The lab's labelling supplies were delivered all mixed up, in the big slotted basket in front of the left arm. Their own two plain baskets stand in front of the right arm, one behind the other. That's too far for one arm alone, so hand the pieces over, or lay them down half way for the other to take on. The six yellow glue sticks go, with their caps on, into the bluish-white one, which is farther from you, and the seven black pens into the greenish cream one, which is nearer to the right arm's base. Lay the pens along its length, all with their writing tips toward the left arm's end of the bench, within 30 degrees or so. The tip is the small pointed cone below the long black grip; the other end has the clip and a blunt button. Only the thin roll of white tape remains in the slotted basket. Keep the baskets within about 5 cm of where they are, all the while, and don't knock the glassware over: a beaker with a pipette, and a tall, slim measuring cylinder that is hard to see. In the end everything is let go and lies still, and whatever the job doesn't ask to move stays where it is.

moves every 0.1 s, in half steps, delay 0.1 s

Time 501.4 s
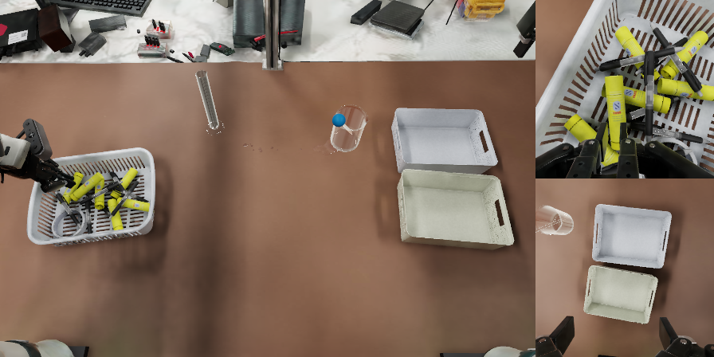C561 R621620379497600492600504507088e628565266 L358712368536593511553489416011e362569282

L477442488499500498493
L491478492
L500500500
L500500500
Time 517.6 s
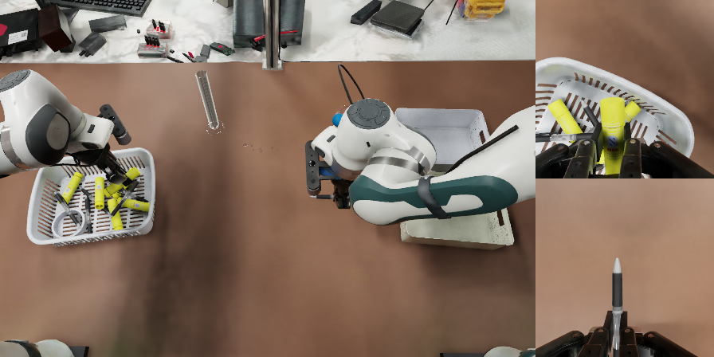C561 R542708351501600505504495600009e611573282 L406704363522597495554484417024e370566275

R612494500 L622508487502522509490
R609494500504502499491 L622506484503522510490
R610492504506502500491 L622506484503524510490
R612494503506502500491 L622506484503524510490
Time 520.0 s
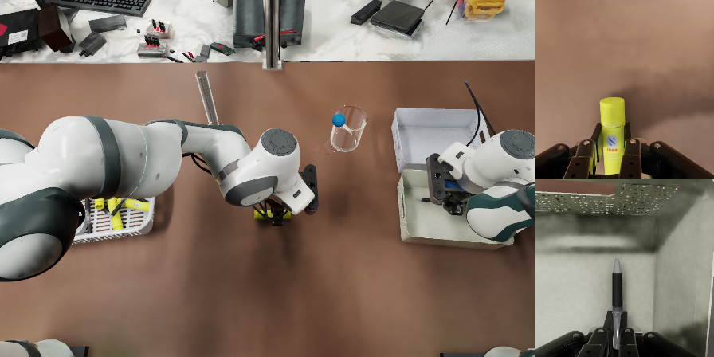C561 R616731358501599513510486599009e629573287 L501731349500600499499499400024e413599300

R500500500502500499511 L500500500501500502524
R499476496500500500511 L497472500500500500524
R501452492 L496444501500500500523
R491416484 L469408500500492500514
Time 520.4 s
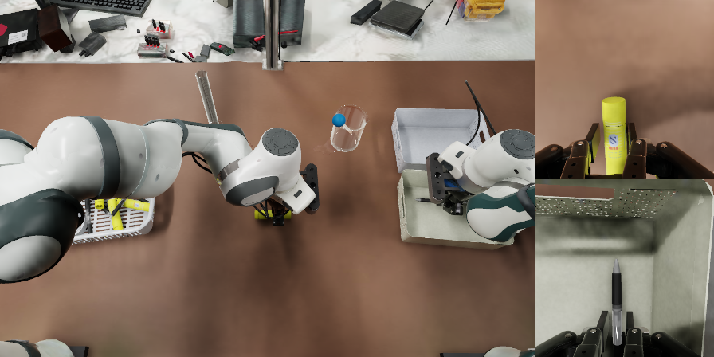C561 R616728358501599514510486598021e629572284 L501728349500600500499500400038e412597298

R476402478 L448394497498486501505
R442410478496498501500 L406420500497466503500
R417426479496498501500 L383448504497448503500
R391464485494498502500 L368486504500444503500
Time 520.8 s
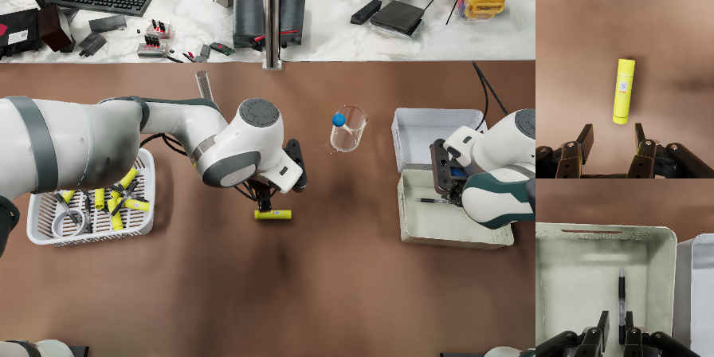C561 R607709354501599513509487599020e625565265 L487709351498600499520500402048e402584292

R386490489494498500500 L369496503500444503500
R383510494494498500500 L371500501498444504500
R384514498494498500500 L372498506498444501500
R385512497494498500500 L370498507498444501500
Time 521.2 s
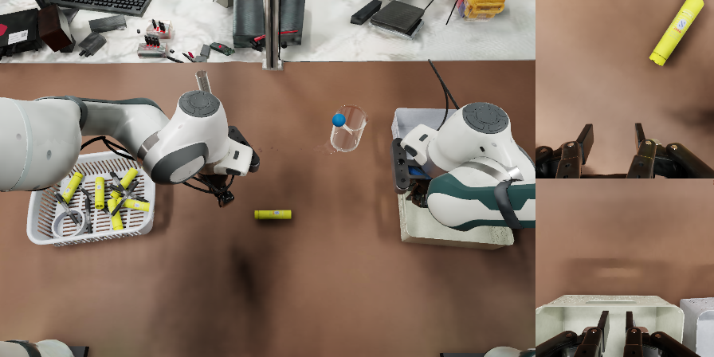C561 R582707352500600509507491599020e620566266 L459708353496600497560500420048e391575285

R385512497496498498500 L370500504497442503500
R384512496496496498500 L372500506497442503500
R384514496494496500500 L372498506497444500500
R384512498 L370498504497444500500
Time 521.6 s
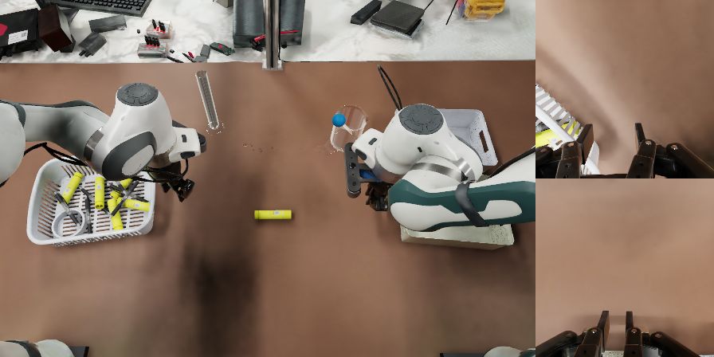C561 R557710350500600506504494600020e616570277 L430708355496600493589500454048e381570280

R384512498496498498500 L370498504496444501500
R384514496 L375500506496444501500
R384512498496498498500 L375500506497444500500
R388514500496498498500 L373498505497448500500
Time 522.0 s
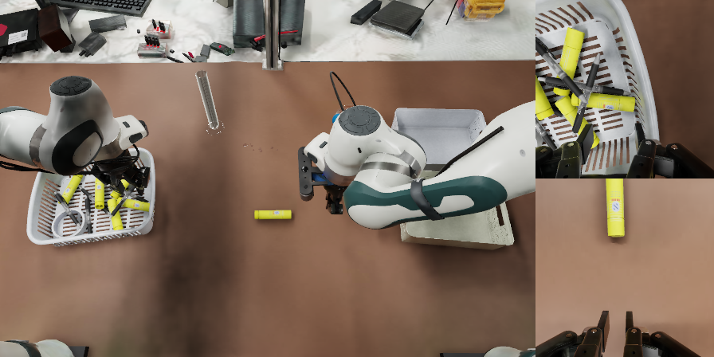C561 R532713349499600503502497600020e609578289 L402708357499599489600500497048e373567276

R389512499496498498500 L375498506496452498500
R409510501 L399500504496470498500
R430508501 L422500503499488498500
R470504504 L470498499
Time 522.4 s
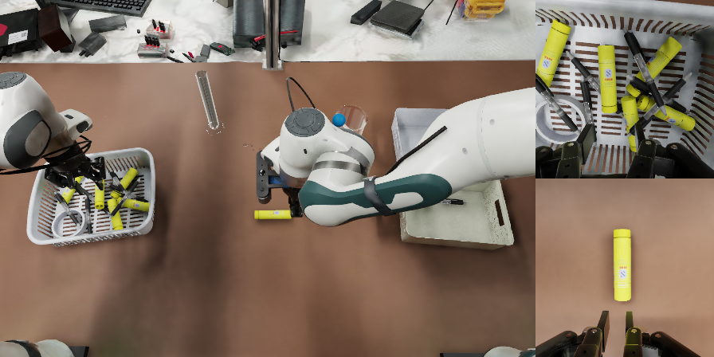C561 R510715348499600500501500600020e599587296 L377708359503599488597500526047e367566275

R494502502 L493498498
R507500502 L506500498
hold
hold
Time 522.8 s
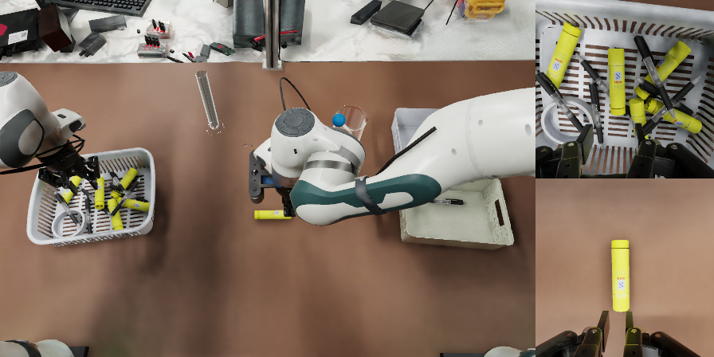C561 R508715349499600500501500600020e597589297 L375707359504599488596500526047e366566275

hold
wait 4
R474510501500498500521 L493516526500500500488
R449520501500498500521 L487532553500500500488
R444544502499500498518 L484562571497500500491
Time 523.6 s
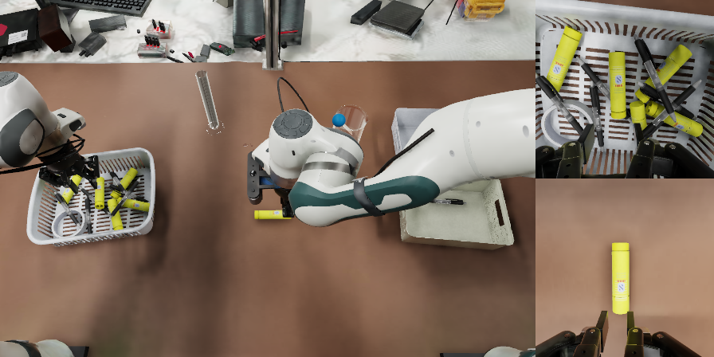C561 R505716348499600501500499600027e595590298 L374709362503599488596500526041e367567278

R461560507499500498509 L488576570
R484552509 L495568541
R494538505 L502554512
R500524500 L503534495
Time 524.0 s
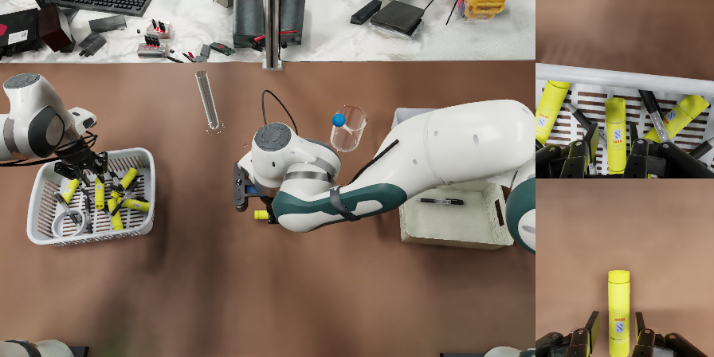C561 R498727349500600500500500600041e589599302 L371724372503599487596501526036e370576296

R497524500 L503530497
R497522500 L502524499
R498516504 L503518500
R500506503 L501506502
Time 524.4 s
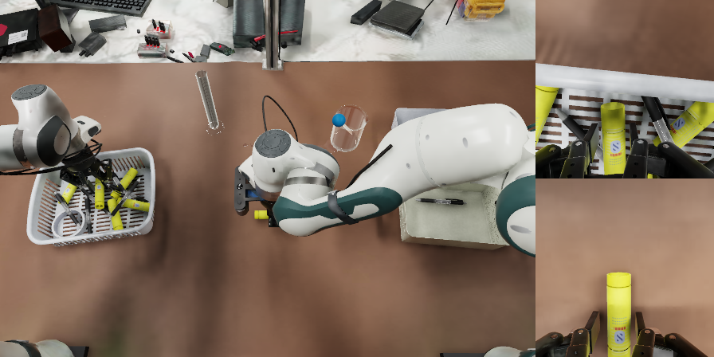C561 R498731349500600500500500600041e588601303 L372730371503599487596500526036e371578299

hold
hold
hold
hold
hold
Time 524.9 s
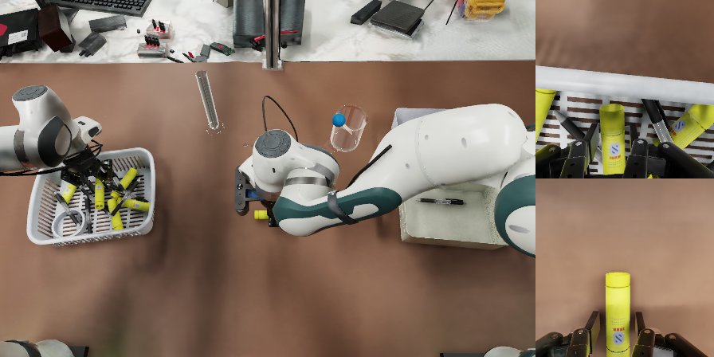C561 R498732349500600500500500600041e588602303 L372730371503599487596500526036e371578300

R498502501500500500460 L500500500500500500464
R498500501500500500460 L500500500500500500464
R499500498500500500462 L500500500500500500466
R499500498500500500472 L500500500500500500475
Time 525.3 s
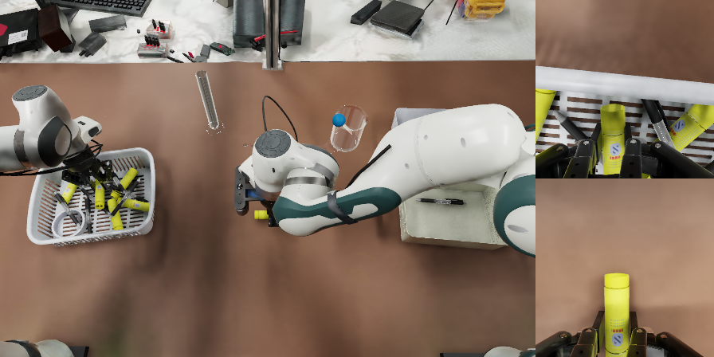C561 R498732349500600500500500600026e588602303 L372730371504599487596500526025e371578299

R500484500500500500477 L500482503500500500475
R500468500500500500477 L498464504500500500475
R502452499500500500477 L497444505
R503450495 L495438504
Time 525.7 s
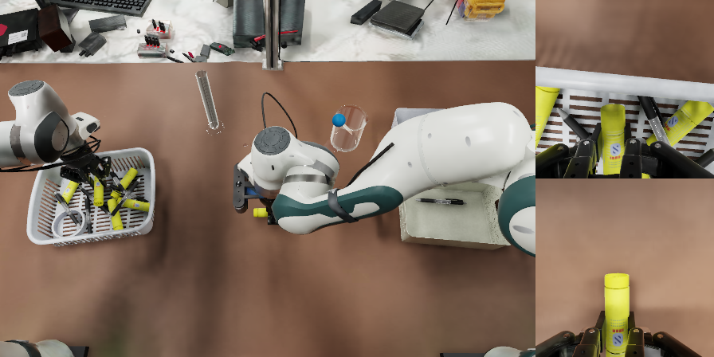C561 R497728349500600501500499600024e588600302 L372726372504599487596499526024e370576297

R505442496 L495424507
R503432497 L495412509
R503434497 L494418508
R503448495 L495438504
